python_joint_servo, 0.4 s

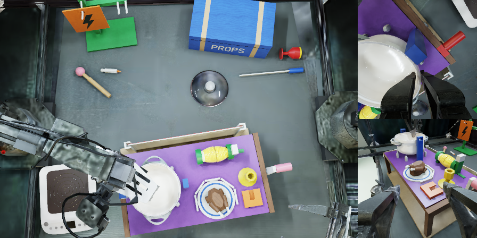R joints 81 10 36 -78 95 138, -241 -219 202, 34 94 -9, 94 -34 1, 63. L joints -21 0 9 -2 77 103, -132 120 191, -6 -4 -100, 55 83 -6, 5. Camera -163 12 949, 21 1 -98, -2 -100 -1
right.servo_j([1.413, 0.173, 0.631, -1.361, 1.654, 2.402])
right.gripper.move(0.063)
left.servo_j([-0.362, 0.006, 0.151, -0.040, 1.339, 1.794])
left.gripper.move(0.005)

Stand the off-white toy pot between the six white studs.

left.servo_j([-0.363, 0.008, 0.186, -0.037, 1.294, 1.797])
left.gripper.move(0.000)
